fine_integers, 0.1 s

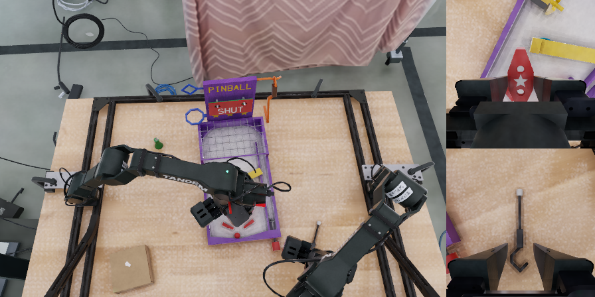R -187 -226 44, 40 -16 -90, -38 -93 -1, 35. L -53 30 84, 8 1 -100, 57 -82 4, 36. Camera -312 22 997, 43 1 -90, -2 -100 -2
-18657,-22645,4401,29344,-5785,6581,3474,-5261,3026,8355,29809,9370,1259,3586

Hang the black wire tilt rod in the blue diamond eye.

-18683,-22554,4513,29344,-5896,6497,3426,-5155,3033,7694,29709,9358,1177,3132
